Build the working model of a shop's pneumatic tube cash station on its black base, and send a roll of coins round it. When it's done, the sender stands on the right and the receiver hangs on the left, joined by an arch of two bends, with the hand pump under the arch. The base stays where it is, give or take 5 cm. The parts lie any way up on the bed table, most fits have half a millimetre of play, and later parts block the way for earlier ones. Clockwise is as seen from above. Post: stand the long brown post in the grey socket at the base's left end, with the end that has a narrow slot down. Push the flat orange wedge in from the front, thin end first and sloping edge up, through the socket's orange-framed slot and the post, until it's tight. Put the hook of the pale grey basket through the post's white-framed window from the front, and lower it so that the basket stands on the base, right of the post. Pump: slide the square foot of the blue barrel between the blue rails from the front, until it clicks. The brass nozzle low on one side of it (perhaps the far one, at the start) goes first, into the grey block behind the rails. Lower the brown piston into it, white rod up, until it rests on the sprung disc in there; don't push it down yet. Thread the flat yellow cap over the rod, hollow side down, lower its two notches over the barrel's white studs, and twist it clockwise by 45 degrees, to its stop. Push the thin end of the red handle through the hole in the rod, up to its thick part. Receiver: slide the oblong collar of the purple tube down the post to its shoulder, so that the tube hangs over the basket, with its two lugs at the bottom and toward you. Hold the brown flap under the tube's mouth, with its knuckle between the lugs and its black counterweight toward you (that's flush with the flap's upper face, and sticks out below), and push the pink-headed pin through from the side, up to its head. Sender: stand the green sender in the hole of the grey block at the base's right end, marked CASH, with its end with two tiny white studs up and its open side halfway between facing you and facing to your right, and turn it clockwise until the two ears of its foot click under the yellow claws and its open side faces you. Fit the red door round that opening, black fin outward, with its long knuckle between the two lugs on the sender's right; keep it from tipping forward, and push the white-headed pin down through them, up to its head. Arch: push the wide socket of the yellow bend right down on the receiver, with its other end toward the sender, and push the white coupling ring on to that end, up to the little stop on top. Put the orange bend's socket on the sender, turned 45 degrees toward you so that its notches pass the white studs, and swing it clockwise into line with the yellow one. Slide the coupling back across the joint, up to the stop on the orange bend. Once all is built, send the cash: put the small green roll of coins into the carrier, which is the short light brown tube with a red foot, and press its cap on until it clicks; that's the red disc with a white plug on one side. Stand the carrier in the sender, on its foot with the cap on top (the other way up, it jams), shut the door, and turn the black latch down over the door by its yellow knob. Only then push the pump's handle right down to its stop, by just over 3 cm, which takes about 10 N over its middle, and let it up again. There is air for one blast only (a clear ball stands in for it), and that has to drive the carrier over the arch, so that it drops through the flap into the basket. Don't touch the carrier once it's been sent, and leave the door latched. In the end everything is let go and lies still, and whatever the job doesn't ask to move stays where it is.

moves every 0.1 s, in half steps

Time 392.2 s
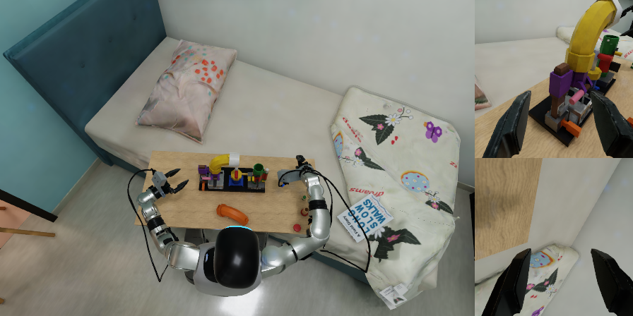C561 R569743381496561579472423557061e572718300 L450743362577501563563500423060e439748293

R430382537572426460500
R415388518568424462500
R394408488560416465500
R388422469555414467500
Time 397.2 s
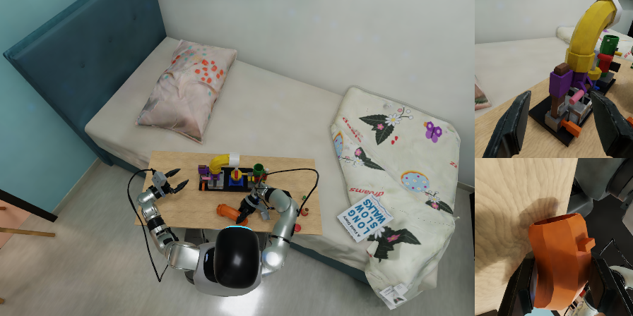C561 R504778324444563446500435424044e547719320 L450743362577501563563500423060e439748293

R496496512505504503460
R496496512505504503460
R495496511504504502490
R496496512
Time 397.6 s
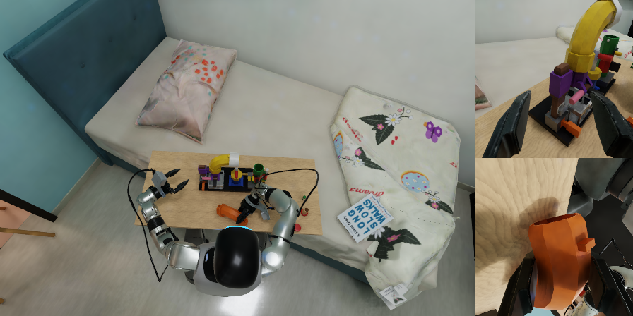C561 R504778324444563446500435424044e547719320 L450743362577501563563500423060e439748293

R496496512504504502490
R496496512504504502490
R496496512504504502490
R496496512504504502490
R496496512504504502490
R496498512
R496496507
R497496505
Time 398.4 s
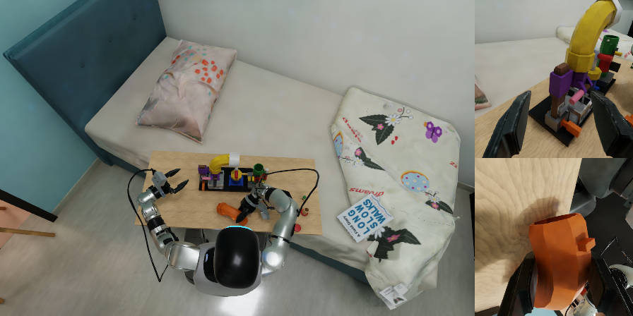C561 R504778325443564448499436423044e548718320 L450743362577501563563500423060e439748293

R496496503
R499498502
R499498502
R498496504
R499498502
R499498502
R499496502
R499496502
R499498502
R499498502
R501468503504502502490
R504440504505504503490
R521412511517528520490
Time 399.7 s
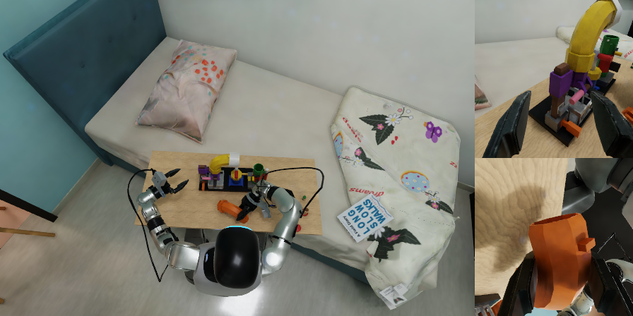C561 R506772327440565453496439421044e552714317 L450743362577501563563500423060e439748293

R535404515530548535490
R539388529524570550490
R529376537513576558490
R529372555489580562490
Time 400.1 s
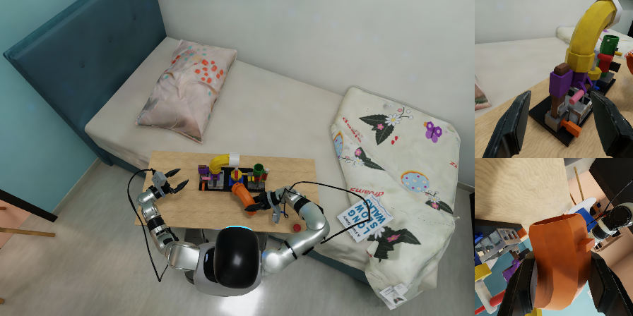C561 R515752334412547495474445421044e569708301 L450743362577501563563500423060e439748293

R527372563472580564490
R523382570452574561490
R523386574441570560490
R517402569432560551490
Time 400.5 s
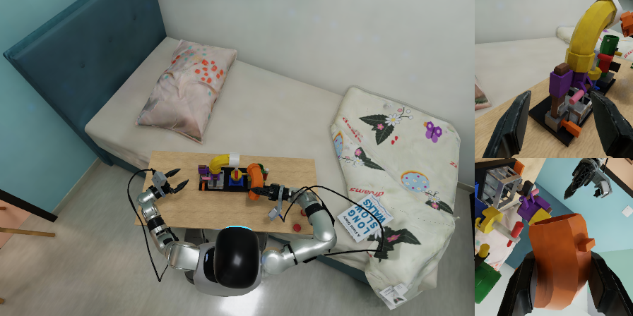C561 R519734346407521530467417455044e573706294 L450743362577501563563500423060e439748293

R513414563431552544490
R506432555432542533490
R503446548433536527490e489488513
R498456544433534518490e486484515
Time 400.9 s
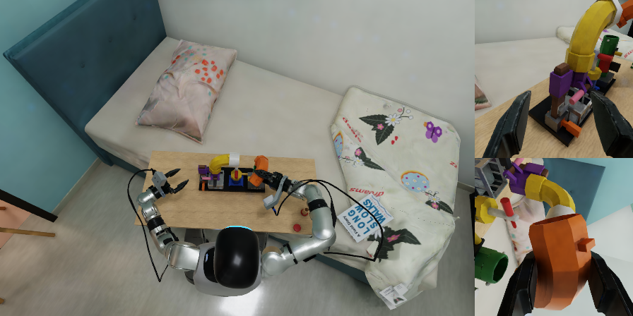C561 R521724356415524548474403501044e571703296 L450743362577501563563500423060e439748293

R495456542433532513490
R488462541430528505490
R492478543423530497490
R486492538426524488490
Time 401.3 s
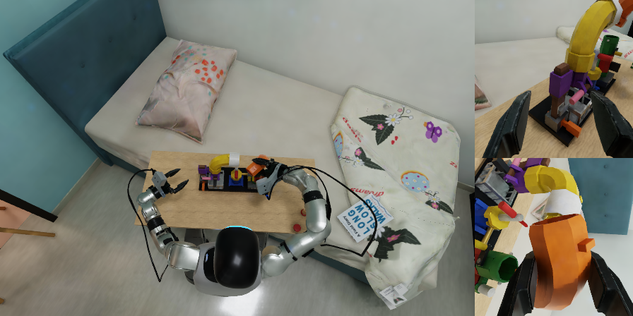C561 R519720363425547547475415546044e565698301 L450743362577501563563500423060e439748293

R484502532428518482490
R487518522449510486490
R495522515471508495490
R499514506489504499490
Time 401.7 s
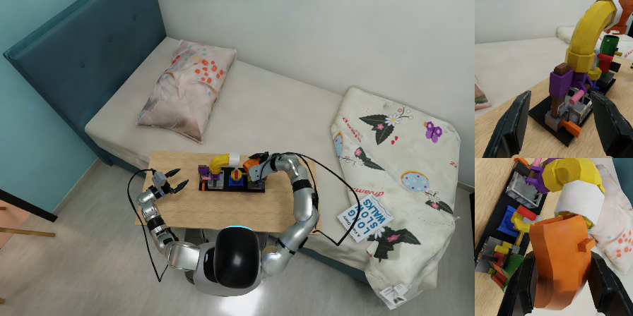C561 R517725367433566534471435570044e557696309 L450743362577501563563500423060e439748293

R498502504
R498494504
R498492504
R498492504
R499492502
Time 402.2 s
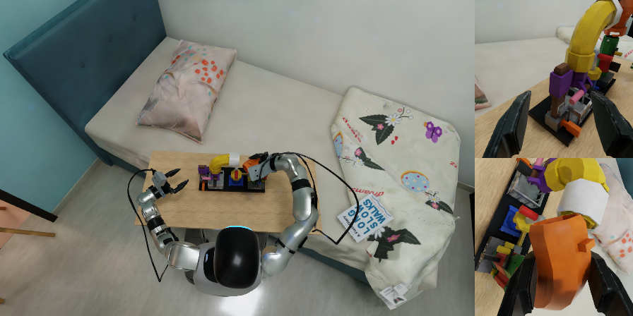C561 R517726367434567533470436571044e557696309 L450743362577501563563500423060e439748293

R499492502
R499494502
R497494501
R497492501
R499494502
R498492504
R498492504
R497492501504494506490
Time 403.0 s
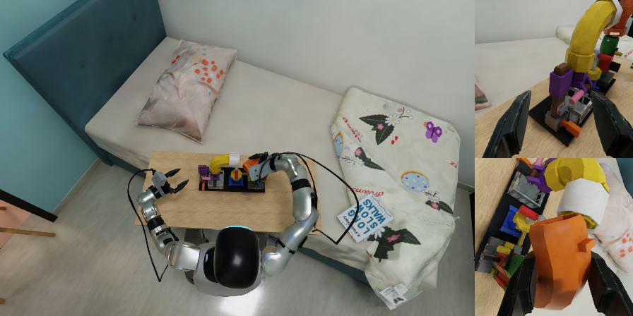C561 R517726367434567533470436571044e557697309 L450743362577501563563500423060e439748293

R496492498506490510490
R494488495509486513490
R492486494511484514490
R495486497508490511490
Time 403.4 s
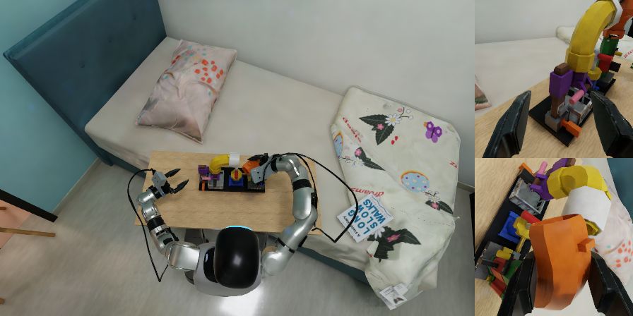C561 R516727366428563529468433567044e557699310 L450743362577501563563500423060e439748293

R497486501506496505490
R497484501504500504490
R499488502
R497488501
